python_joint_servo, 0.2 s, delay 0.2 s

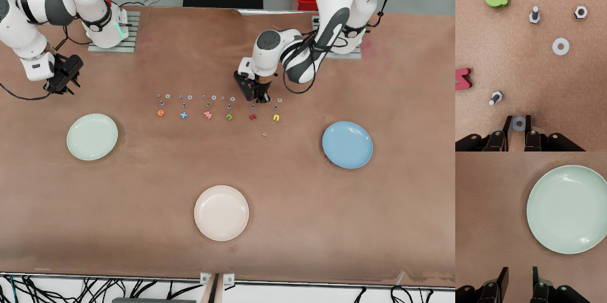R joints 6 -23 -7 -160 -5 139 -59, 361 -530 174, 0 1 -100, 88 -47 0, 32. L joints -29 22 -19 -140 21 158 -5, 295 150 14, 1 0 -100, -89 -45 0, 19. Camera 870 25 1033, -31 0 -95, -2 100 1
right.servo_j([0.106, -0.404, -0.126, -2.801, -0.079, 2.418, -1.037])
right.gripper.move(0.032)
left.servo_j([-0.513, 0.379, -0.330, -2.436, 0.361, 2.758, -0.085])
left.gripper.move(0.019)

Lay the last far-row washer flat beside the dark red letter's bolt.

left.servo_j([-0.506, 0.373, -0.337, -2.437, 0.352, 2.746, -0.076])
left.gripper.move(0.032)
